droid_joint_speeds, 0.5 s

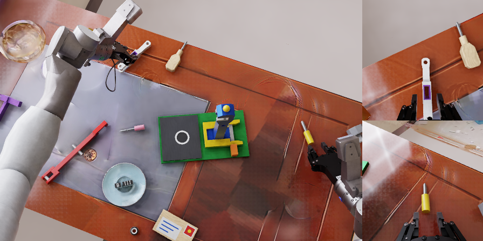R joints 8 38 -12 -76 16 18 35, 525 -291 39, 65 45 -61, 57 -82 0, 31. L joints -35 21 15 -62 12 56 -43, 604 296 52, 46 -19 -87, -40 -92 -1, 34. Camera 149 -37 1093, 29 11 -95, 35 -94 0

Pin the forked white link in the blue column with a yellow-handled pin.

[0.17, -0.12, -0.11, 0.25, -0.07, -0.11, 0.00, 0.54, -0.08, -0.10, 0.00, 0.28, 0.01, -0.17, 0.09, 0.53]
